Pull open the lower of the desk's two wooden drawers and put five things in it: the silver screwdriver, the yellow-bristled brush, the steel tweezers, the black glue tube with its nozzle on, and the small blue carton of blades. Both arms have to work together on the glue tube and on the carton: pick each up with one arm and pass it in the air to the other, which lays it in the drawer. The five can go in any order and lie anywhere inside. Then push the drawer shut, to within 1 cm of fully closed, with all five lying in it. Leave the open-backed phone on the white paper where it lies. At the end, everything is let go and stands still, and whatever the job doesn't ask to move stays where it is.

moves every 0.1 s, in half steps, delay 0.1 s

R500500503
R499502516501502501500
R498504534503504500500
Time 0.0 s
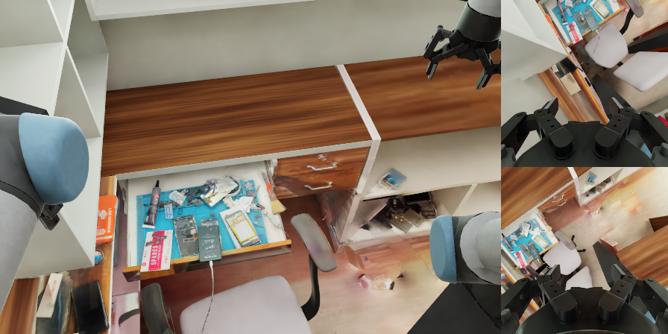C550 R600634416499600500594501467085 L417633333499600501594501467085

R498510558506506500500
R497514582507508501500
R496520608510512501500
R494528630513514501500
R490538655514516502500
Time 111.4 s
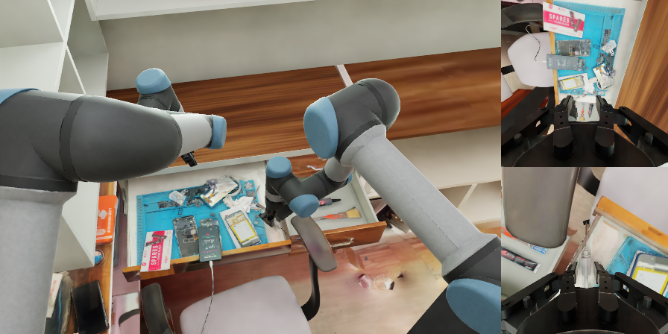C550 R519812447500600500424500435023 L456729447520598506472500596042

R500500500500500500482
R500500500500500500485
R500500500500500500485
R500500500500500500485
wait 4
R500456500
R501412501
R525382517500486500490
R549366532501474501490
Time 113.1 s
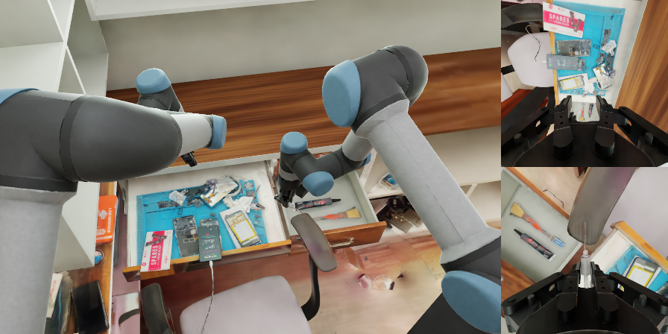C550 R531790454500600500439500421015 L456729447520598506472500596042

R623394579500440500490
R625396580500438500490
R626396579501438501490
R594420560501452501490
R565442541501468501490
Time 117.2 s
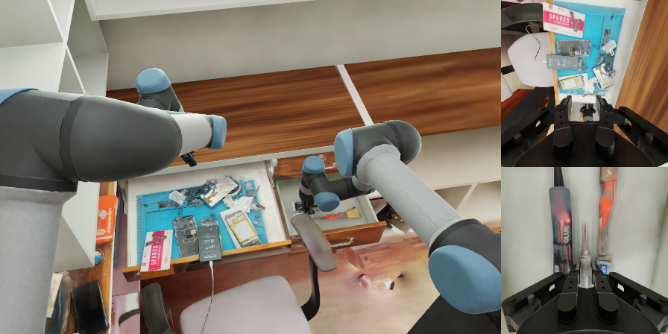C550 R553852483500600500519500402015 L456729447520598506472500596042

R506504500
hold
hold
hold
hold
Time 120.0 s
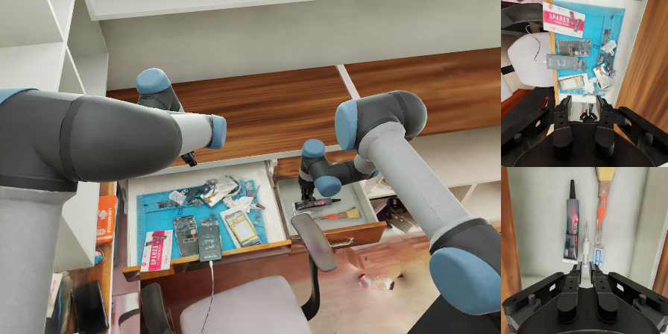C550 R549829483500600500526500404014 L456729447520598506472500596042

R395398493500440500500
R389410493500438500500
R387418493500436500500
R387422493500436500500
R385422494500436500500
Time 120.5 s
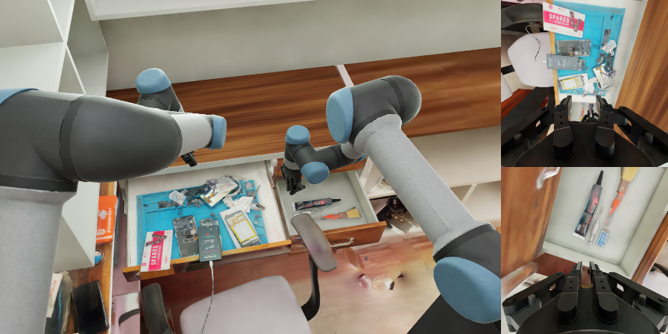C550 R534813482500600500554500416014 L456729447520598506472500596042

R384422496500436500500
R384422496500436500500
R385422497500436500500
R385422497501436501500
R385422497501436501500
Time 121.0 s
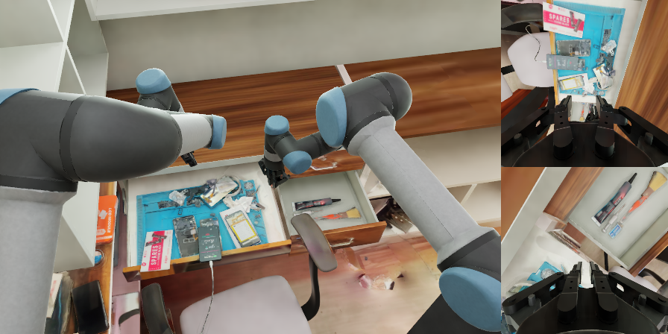C550 R518803481500600499577499436014 L456729447520598506472500596042

R412440498501450501500
R438458500500466500500
R465476500500480500500
R482488502500490500500
R490494502
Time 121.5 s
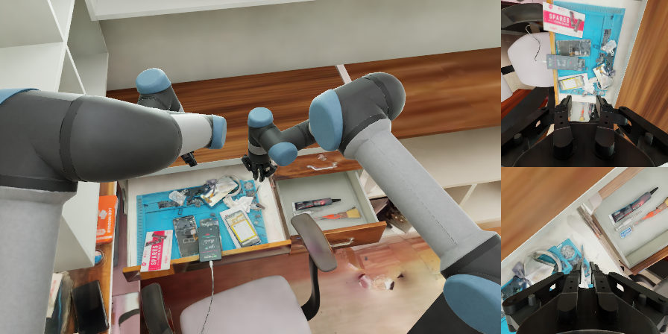C550 R505794481500600500591500458014 L456729447520598506472500596042

R494496503
R497498503
hold
hold
hold
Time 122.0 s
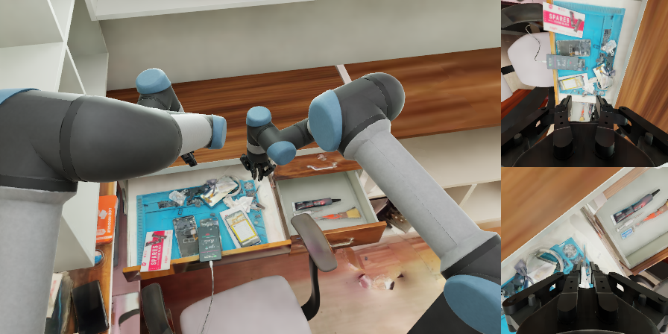C550 R504793481500600500592500460014 L456729447520598506472500596042

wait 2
R501512501
R501524501
R500536500
R501546499
R501552499
R503552497
R503550497
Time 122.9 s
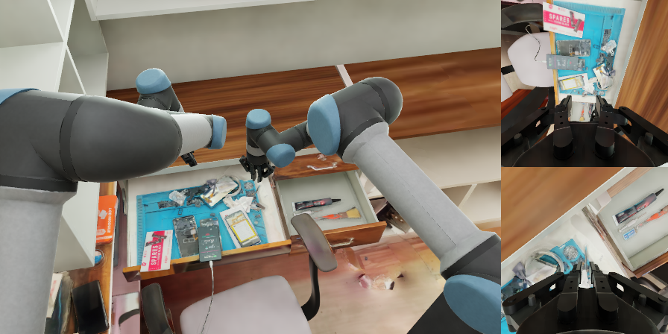C550 R503796482500600500592500460014 L456729447520598506472500596042

R504548496
R504544496
R504542496
R504538496
R504536496
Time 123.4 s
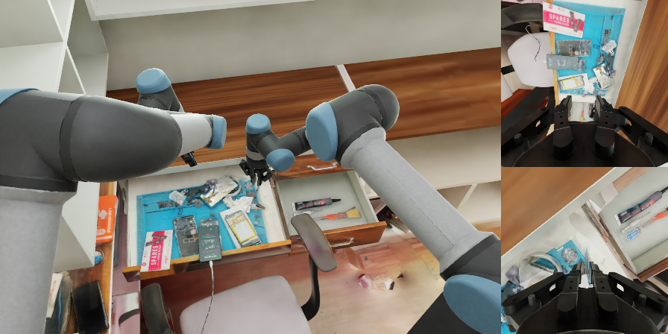C550 R503802482500600500592500460014 L456729447520598506472500596042

R504534496
R504530496
R505530494
R505528494
R505526494
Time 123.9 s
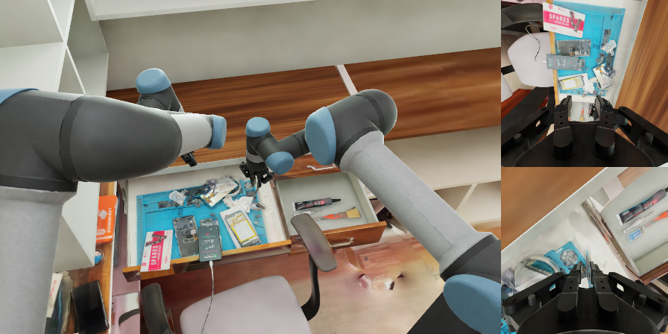C550 R503805482500600500592500460014 L456729447520598506472500596042

R505524494
R505522494
R505522494
R504522496
R504520496499498499500
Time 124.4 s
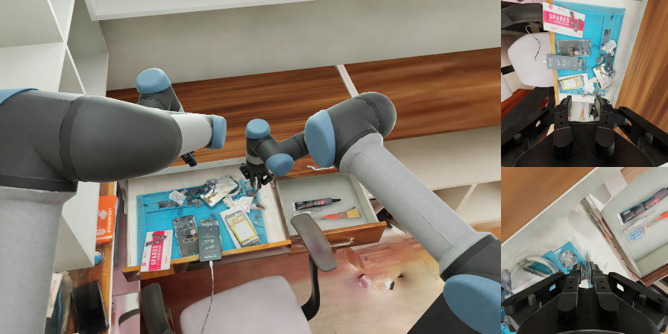C550 R503807482500600500592500460014 L456729447520598506472500596042

R504520496
R505520494
R505520494
R507520493
R507520493
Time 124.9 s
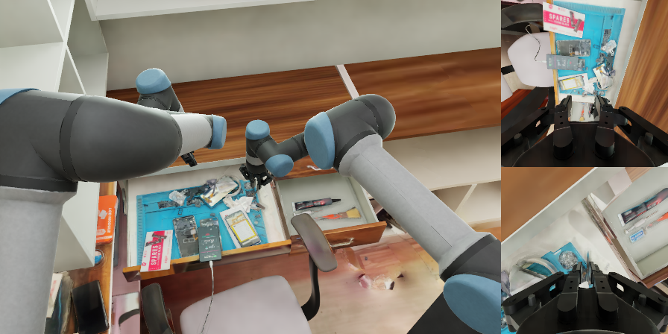C550 R503809482500600500592500461014 L456729447520598506472500596042

R507520493
R507520493
R504520493
R504518493
R505516494
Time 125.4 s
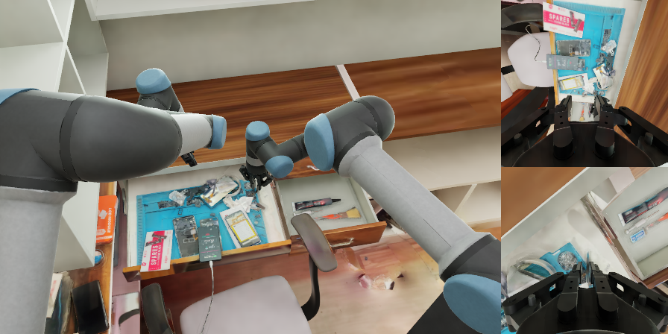C550 R503810482500600500592500461014 L456729447520598506472500596042

R507514493
R507512493
R507510493
R505508494
R503506497
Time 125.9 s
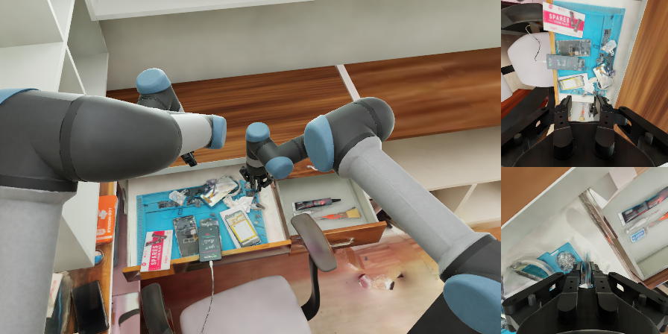C550 R503811482500600500592500461014 L456729447520598506472500596042

R503502497
hold
hold
R501500499500500500486
R501500499500500500486
R501500499500500500486
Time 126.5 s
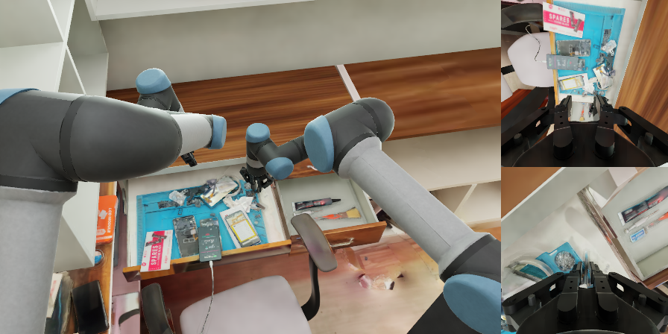C550 R503812482500600500592500461014 L456729447520598506472500596042

hold
R501500499500500500494
R501500499500500500494
R501500499500500500494
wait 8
R506498503500506500494
R510496510500510500494
R520496516500518500494
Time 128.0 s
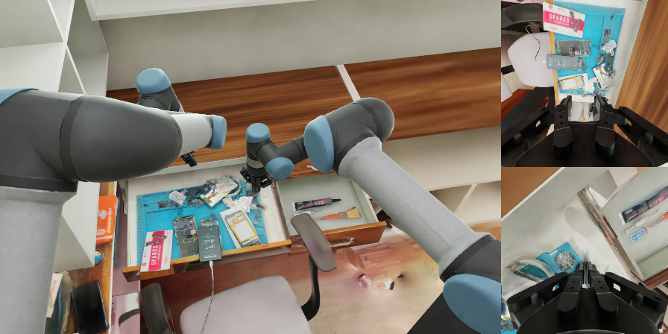C550 R503812482500600500592500461005 L456729447520598506472500596042

R531494523500524500494
R534494526500526500494
R500500500500500500494
R500500500
R496498499
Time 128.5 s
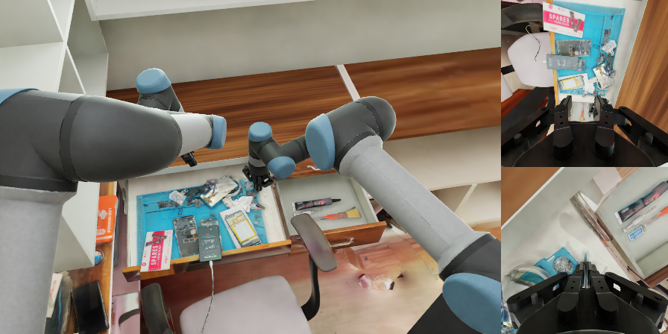C550 R505812483500600500589500455005 L456729447520598506472500596042

R496496499
R496496499
R496496499
R496496499
R499494501500502500495
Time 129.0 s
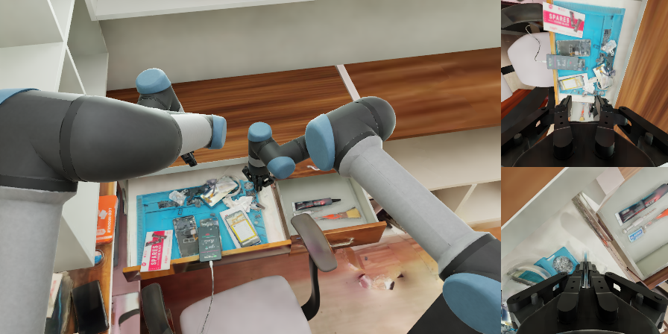C550 R505812483500600500590500457005 L456729447520598506472500596042

R499492504
R509492511500512500495
R519490518500520500495
R522490520500522500495
R531490526500526500495
R500500500500500500495
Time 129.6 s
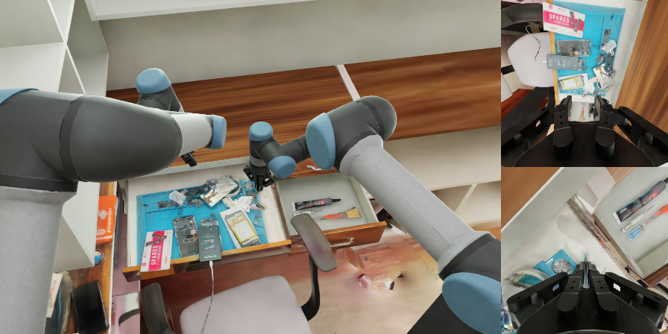C550 R506812483500600499588500452005 L456729447520598506472500596042

R500500500500500500495
R494498497
R494498497
R496498499
R496498499
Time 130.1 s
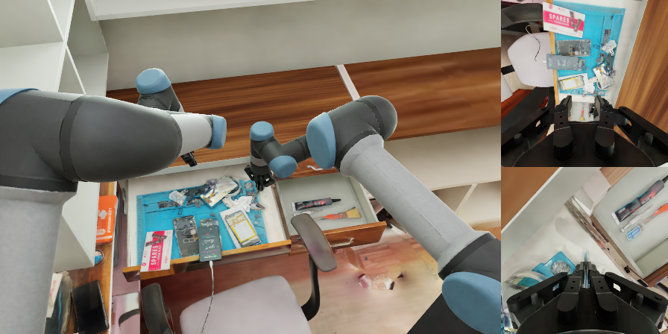C550 R506812483500600499587499451005 L456729447520598506472500596042

R496498499
R496492499506500497495
R496488499513500495495
R497484500517500494495
R497480500519500491495
R499482504515500492495
R500484508511500494495
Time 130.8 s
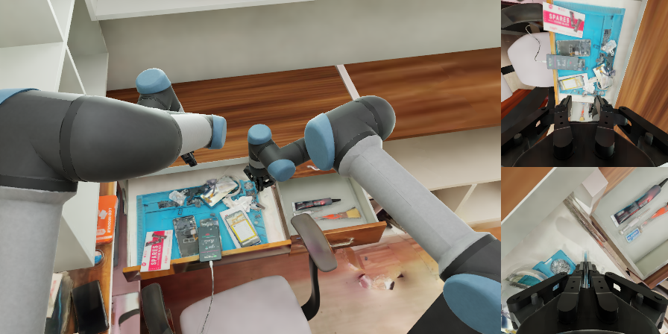C550 R506811483503600505587500452005 L456729447520598506472500596042

R503486514508500497495
R506486520
R510486528
R514484535
R527448533501502501495
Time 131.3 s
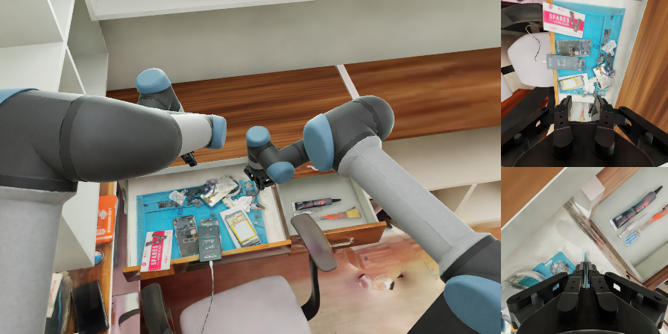C550 R507810484506599508588499452005 L456729447520598506472500596042

R538412530501504501495
R557390498499516504495
R571380465497526506495
R580380435495538509495
R587382415495544509495
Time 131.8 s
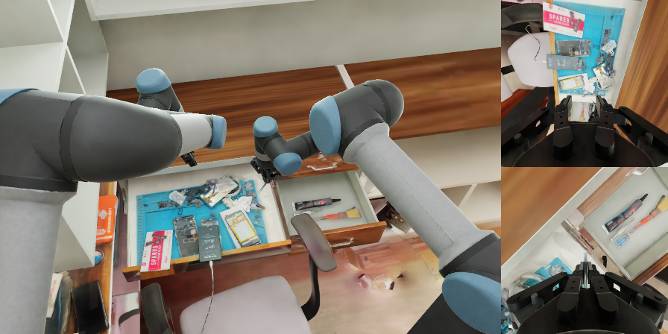C550 R514800484505600507585499447005 L456729447520598506472500596042

R591384402493548510495
R592386397492550509495
R594388393492550509495
R594388393492550509495
R571412421496538507495
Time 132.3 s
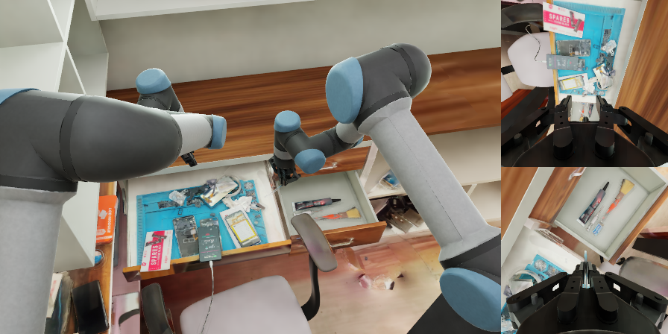C550 R528785469503600502570499429005 L456729447520598506472500596042

R546436447497528506495
R524460474499516504495
R511474491500510503495
R504482501
R502486504
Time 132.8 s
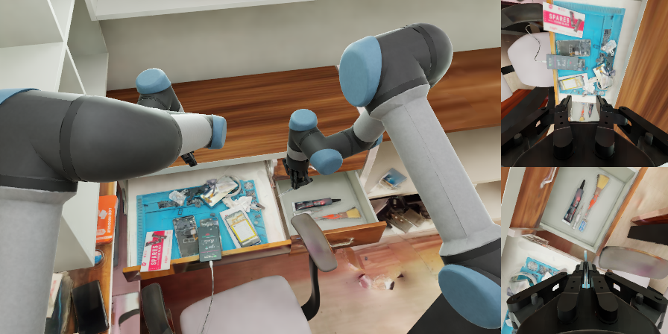C550 R535777460501600499560499420005 L456729447520598506472500596042

R500488506
R499492507
R499496504
hold
hold
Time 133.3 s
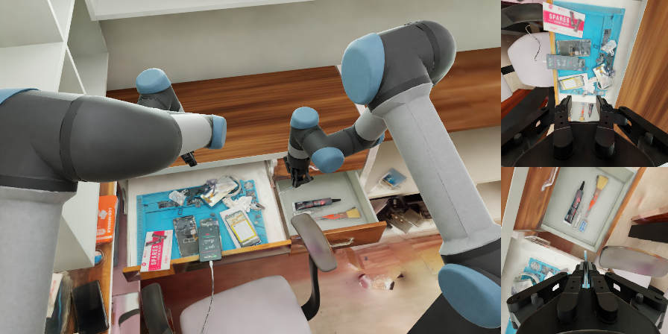C550 R535775460500600500559500419005 L456729447520598506472500596042

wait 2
R505514510
R523546537500506500495
R550594576500514500495
R588652614500524500495
R627708642500534500495
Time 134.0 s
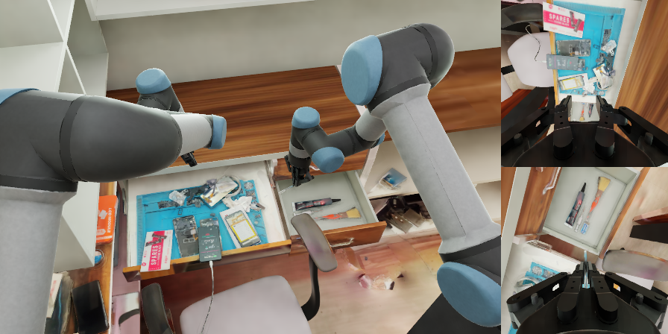C550 R538779465500600500557500418005 L456729447520598506472500596042

R610678616500528500495
R640710616499534499495
R608658578499526499495
R640694578499530499495
R668724569499536499495
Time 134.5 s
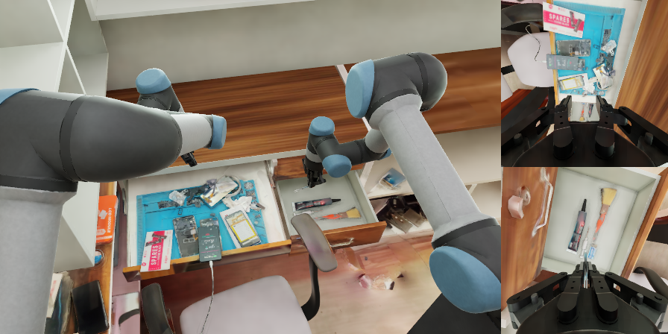C550 R555806484500600500543500410005 L456729447520598506472500596042

R641688551499530499495
R659704538499532499495
R658700521499532499495
R625658509500524500495
R616646498500522500495
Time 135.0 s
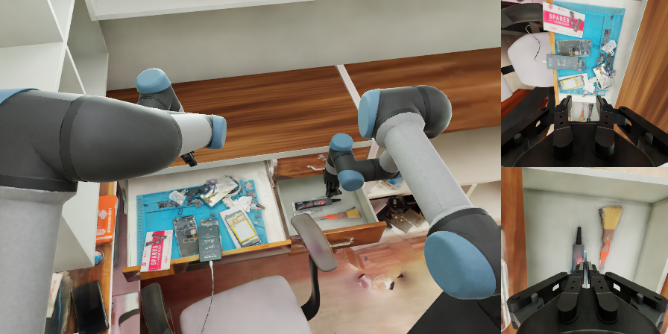C550 R577835493500600500528500404005 L456729447520598506472500596042

R590612491500518500495
R562580489499512499495
R538552489499508499495
R521532489
R511518491
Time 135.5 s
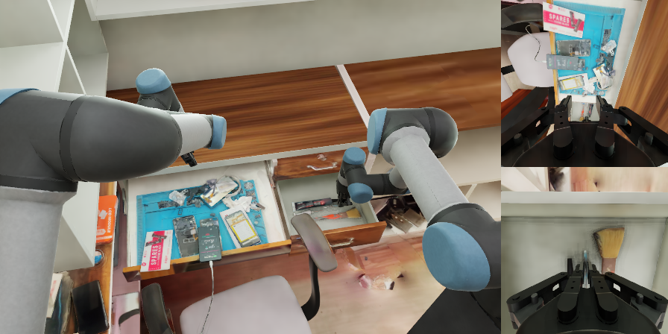C550 R589850493500600501520501402005 L456729447520598506472500596042

R507512490
R504510490
R503508491
R501506493
R501502496
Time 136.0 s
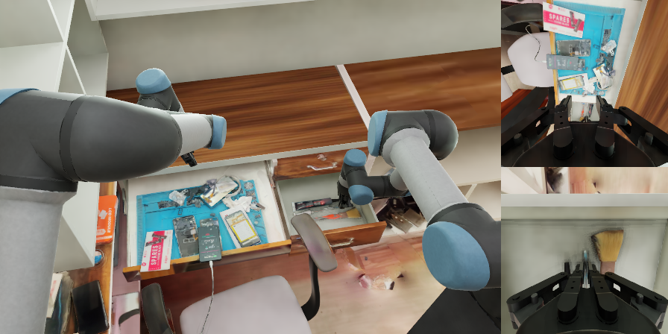C550 R590852492500600500519500402005 L456729447520598506472500596042

hold
hold
hold
R499498501500500500514
R499498501500500500510
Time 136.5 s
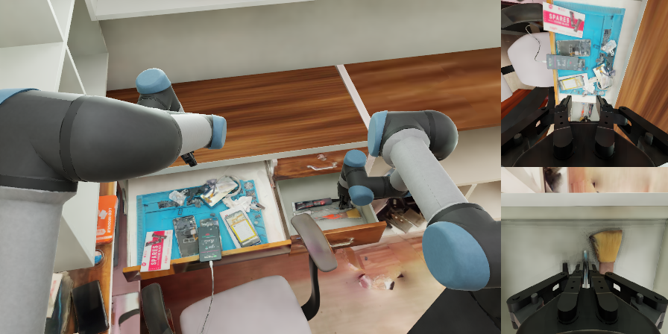C550 R591852492501600500519500402005 L456729447520598506472500596042

R499498501501500501510
R499498501501500501510
hold
R499498504
R499498504
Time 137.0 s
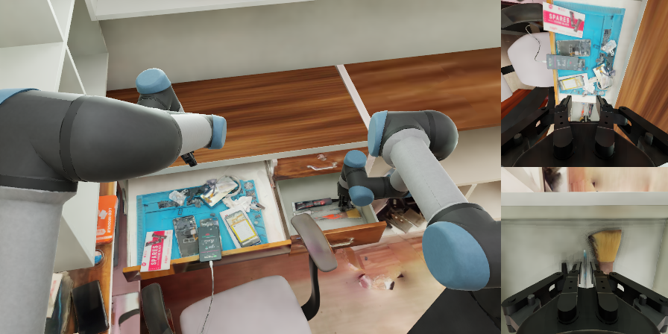C550 R591853491500600500519500402015 L456729447520598506472500596042

R499498504
R500498503
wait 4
R502460489500500500485
R502420474501500501485
R501396443511500502485
R498382417521500503490
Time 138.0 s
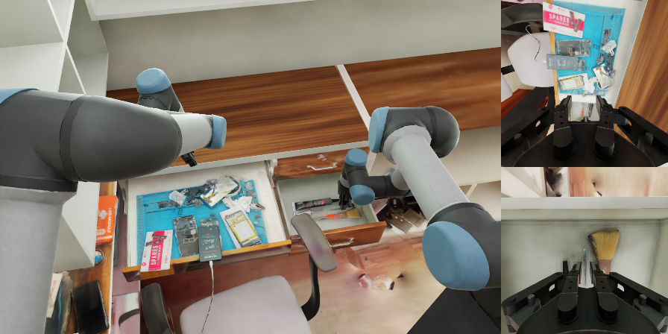C550 R591848491500600501519501402011 L456729447520598506472500596042

R495386391530500506494
R493390376537500507500
R489394365543500510500
R488396360546500510500
R486396359547500508499
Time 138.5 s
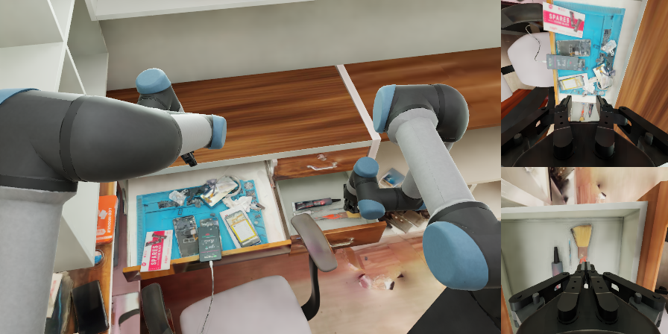C550 R590832475497599517519517403001 L456729447520598506472500596042

R486396356547500508499
R486396356547500508499
R486400353546500510499
R486402351547500511499
R484402349547500511499
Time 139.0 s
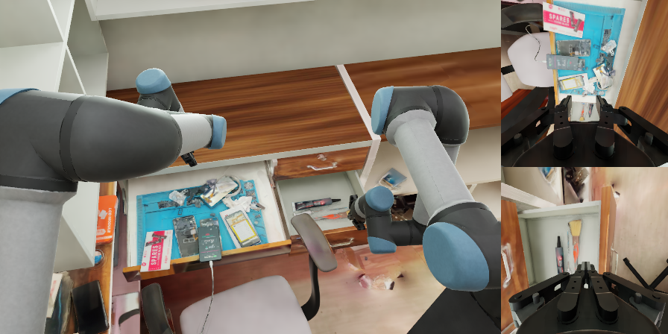C550 R588816455492591541518542411001 L456729447520598506472500596042

R489426383534500507499
R493450417523500505499
R495474449511500502499
R496490469
R496498480
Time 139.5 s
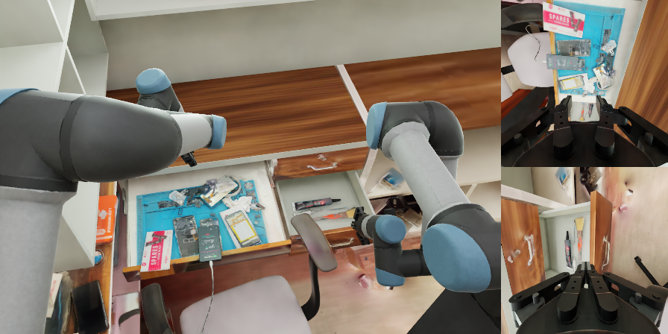C550 R587806440489582556516557419001 L456729447520598506472500596042

R497502486
R498504490
R500504494
R500504497
hold
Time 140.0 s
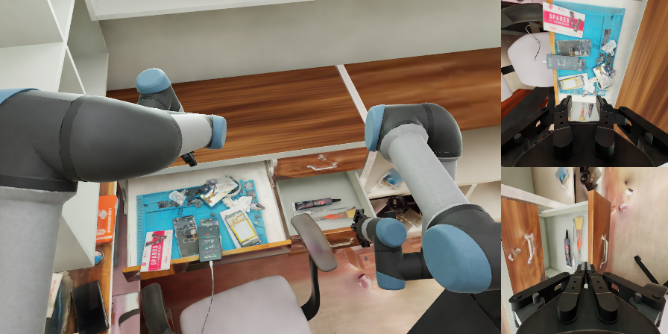C550 R587805438489582556516557420001 L456729447520598506472500596042

hold
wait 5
R500508506503500500499
R498532514509500503499
R494568524517500502499
R491606530526500505499
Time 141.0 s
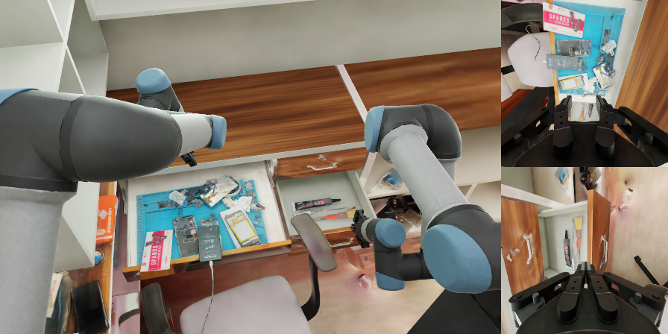C550 R586807439489581557516558420001 L456729447520598506472500596042

R487634529534500507499
R487650520539500508499
R485652508541500508499
R487640493541500508499
R488618483537500507499
